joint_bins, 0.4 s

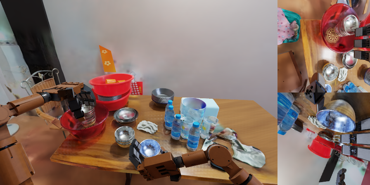R joints 137 -74 -129 -85 -91 -66 34, 573 -68 60, 99 -15 -2, -15 -88 -45, 77, tips -127 -40 143, -193 -140 126, -151 -156 128, -128 -183 116. L joints -121 -95 -117 119 -33 -80 -150, 607 297 275, -28 -12 -95, 82 49 -31, 115, tips -131 40 142, -207 171 112, -182 200 109, -154 225 98. Torso joints 477. Base. Camera 76 -1 657, 89 2 -45, 1 -100 -2

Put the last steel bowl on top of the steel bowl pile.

130 128 129 126 127 126 133 173 126 127 127 127 128 126 124 125 128 125 126 128 128 128 128 128 128 128 128 242 128 128 128 128 128 128 128 128 128 128 128 128 128 128 128 128
